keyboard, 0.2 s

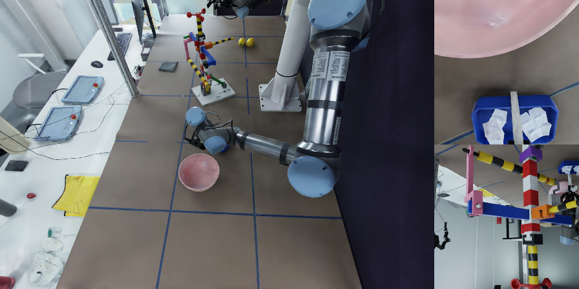R -37 537 1339, -50 22 -84, 86 -1 -51, 44. L -33 901 684, 20 92 35, -86 0 51, 11. Camera 1016, -1 82 58, 100 2 0

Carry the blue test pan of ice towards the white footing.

L> r38 x11
